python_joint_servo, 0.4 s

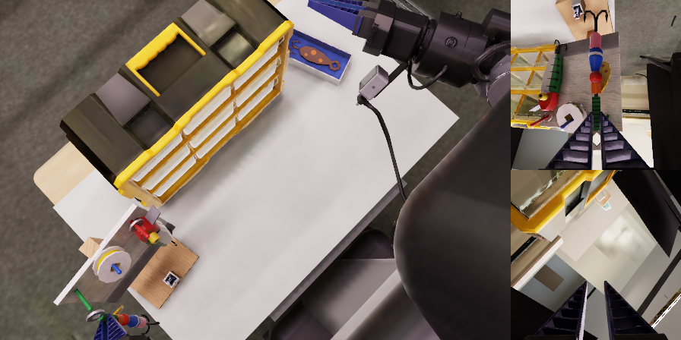R joints -19 -88 74 -128 -90 -60 99, 370 -231 425, 90 44 -7, -27 66 70, 25. L joints 88 112 30 -146 -38 40 143, 267 300 307, 62 -17 -77, 16 98 -9, 11. Camera 178 82 1016, 14 -14 -98, -71 -71 0
right.servo_j([-0.334, -1.538, 1.298, -2.229, -1.572, -1.039, 1.721])
right.gripper.move(0.025)
left.servo_j([1.545, 1.960, 0.526, -2.547, -0.656, 0.691, 2.500])
left.gripper.move(0.011)

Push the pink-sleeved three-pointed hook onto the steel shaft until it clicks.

right.gripper.move(0.024)
left.servo_j([1.534, 1.969, 0.526, -2.539, -0.630, 0.686, 2.505])
left.gripper.move(0.000)
